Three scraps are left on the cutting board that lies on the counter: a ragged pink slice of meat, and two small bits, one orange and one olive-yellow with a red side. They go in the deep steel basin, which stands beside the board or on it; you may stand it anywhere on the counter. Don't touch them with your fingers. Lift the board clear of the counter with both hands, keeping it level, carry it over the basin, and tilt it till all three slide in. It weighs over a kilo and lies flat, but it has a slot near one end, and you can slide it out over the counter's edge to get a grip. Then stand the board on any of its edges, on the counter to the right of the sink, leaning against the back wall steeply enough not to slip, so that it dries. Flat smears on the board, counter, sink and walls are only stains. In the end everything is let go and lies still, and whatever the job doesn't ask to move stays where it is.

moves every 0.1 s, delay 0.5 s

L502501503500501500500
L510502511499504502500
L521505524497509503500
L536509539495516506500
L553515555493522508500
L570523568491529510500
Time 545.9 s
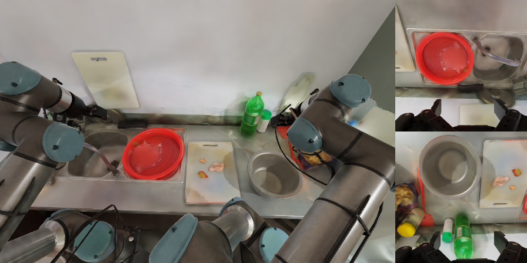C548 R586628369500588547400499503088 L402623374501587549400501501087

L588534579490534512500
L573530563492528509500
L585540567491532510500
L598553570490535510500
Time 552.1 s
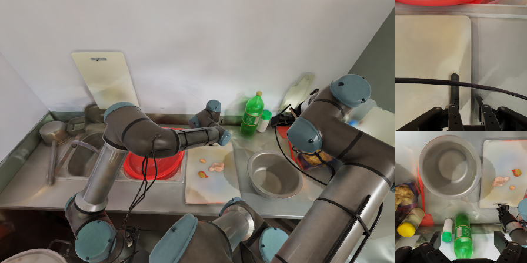C548 R586628369500588547400499503088 L523731427501600500500500600030

L498505500
L497505500
L497506500
L500500500
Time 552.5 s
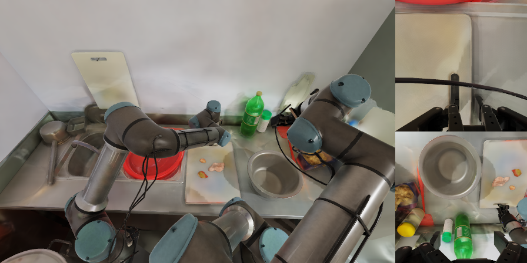C548 R586628369500588547400499503088 L523732427501600500500500600030

hold
L500499500
hold
hold
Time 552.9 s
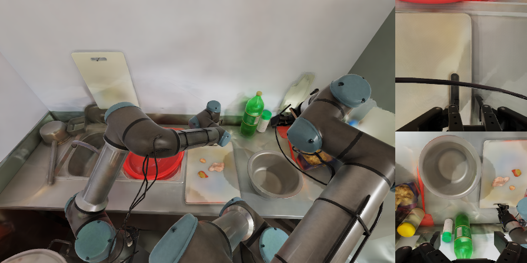C548 R586628369500588547400499503088 L523732427501600500500500600030

hold
hold
hold
hold
R506506499499501501500
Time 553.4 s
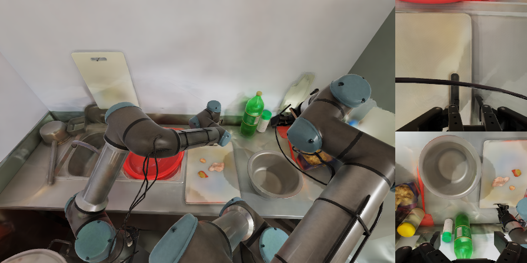C548 R586628369500588547400499503088 L523732427501600500500500600030

R521522496496504505500
R542546490491509511500
R564573480487514519500
R581596465485519527500
R567581468488516523500
R569591455489520529500
R565597442491523534500
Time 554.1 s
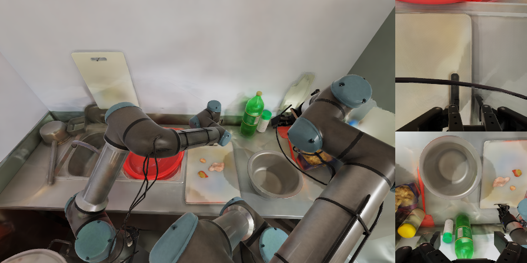C548 R589631369499589545400497505088 L523732427500600500500500600030

R550578451494519528500
R546583440497522533500
R537581435500524536500
R530579431504526538500
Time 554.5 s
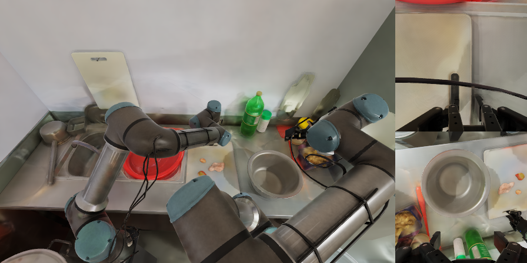C548 R607651362487593535404479520088 L523732427500600500500500600030

R522572434507527537500
R513558444509524532500
R507542458508519524500
R503526473506513516500
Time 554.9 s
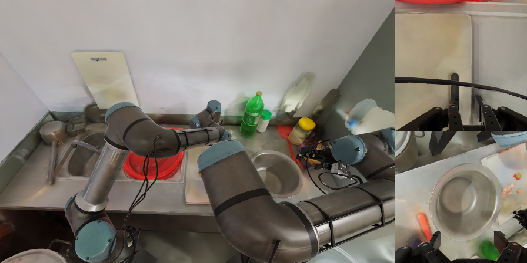C548 R620672349470589534418458538088 L523732427500600500500500600030

R501515485504508509500
R500507493502504505500
R499503497501502503500
R499502499
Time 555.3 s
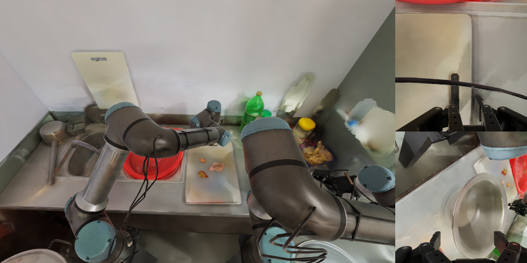C548 R626689334454576546443435550088 L523732427500600500500500600030

hold
hold
hold
hold
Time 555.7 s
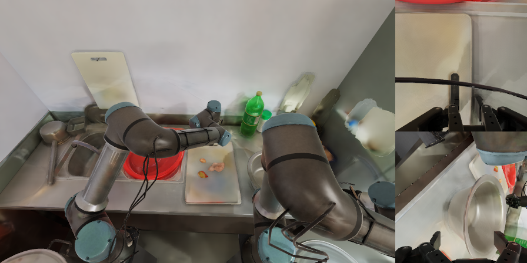C548 R626692330451571551451429551088 L523732427500600500500500600030

hold
hold
R498504503500500499460 L499500499
R495508506500500499460 L499499499
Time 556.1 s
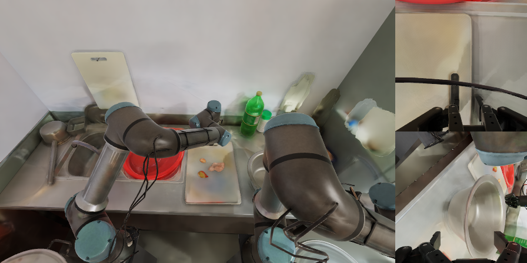C548 R626693330451570552453428551088 L523732427500600500500500600030

R492512509500500499460 L499499498
R490515510 L499498498
R489517511500500500475 L499498498
R489517512500500500490 L499498498
R491515510 L499498498
R490515511 L500498499500500500470
